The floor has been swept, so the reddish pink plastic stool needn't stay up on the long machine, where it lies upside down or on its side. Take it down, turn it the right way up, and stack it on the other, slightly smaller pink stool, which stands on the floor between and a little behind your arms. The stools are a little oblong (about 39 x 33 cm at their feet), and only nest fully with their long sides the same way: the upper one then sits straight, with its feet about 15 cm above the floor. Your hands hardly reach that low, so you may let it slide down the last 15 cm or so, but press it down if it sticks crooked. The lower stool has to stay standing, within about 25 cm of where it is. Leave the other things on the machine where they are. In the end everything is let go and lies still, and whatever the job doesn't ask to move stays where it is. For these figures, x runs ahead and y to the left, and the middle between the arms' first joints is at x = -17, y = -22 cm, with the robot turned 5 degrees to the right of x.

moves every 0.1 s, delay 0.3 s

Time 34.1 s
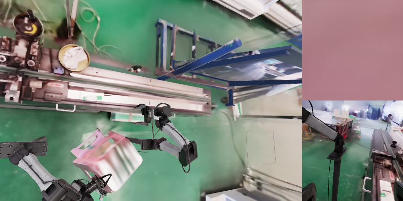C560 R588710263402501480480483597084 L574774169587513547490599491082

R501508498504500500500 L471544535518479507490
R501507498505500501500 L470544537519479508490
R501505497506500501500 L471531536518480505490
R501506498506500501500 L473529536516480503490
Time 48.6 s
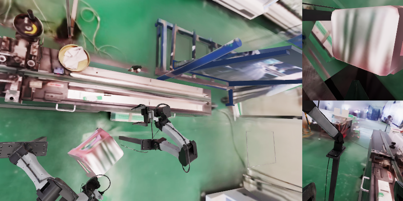C560 R588712263402501480481478596084 L559795160548583527436554446000

L499492500
L499492500
L499492500
L499492500
L499493499
L499496499
L498499499
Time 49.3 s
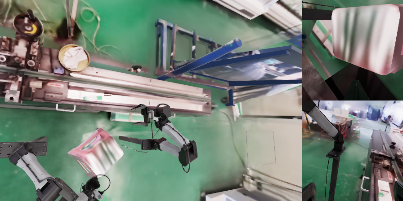C560 R588712263402501480481478596084 L559794160549583527437555446000

L497500499
L498500499
L498500498
L498500498
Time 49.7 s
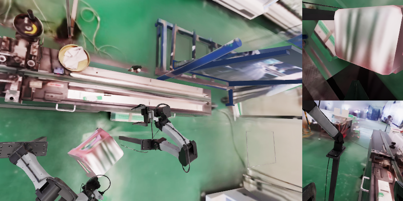C560 R588712263402501480481478596084 L559793161549583527437556446000

L501510498499500502500
L503520498498500504500
L506534498497500506500
L508548497496501508500
L505547501497501509500
L505551505496501510500
L508551503495501509500
L509552501494501509500
L504557504495501510500
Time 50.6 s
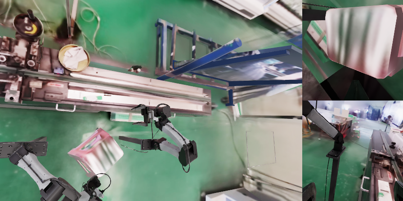C560 R588712263402501480481478596084 L560803160544586525434550444000

L502559504494501510500
L502556504494501509500
L500557505494501509500
L499558505493501509500
